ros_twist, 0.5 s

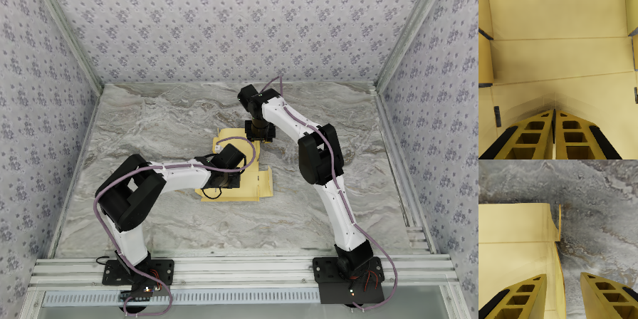R 443 -65 35, 15 -2 -99, -2 -100 2, 31. L 298 40 15, 41 -21 -89, -12 -98 18, 0. Camera -186 15 942, 52 -1 -86, -1 -100 0

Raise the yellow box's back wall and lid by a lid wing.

right_twist: {linear: {x: 0.001, y: 0.003, z: 0.001}, angular: {x: -0.02, y: 0.00, z: 0.00}}
right_gripper: {position: 0.014}
left_twist: {linear: {x: 0.001, y: -0.001, z: 0.000}, angular: {x: 0.00, y: 0.00, z: 0.00}}
left_gripper: {position: 0.000}
